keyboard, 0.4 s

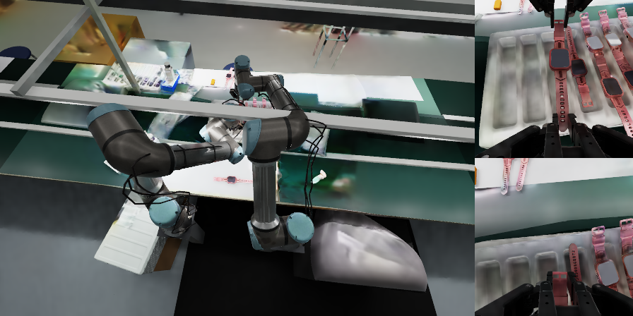R 43 928 890, 2 99 15, 98 1 -18, 24. L 5 928 682, 8 91 40, 98 0 -18, 17. Camera 1058, 2 88 47, 100 -2 0

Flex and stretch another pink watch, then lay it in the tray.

R> a8 f8 w13 q4 x24 L> d4 f8 w12 q4 x17
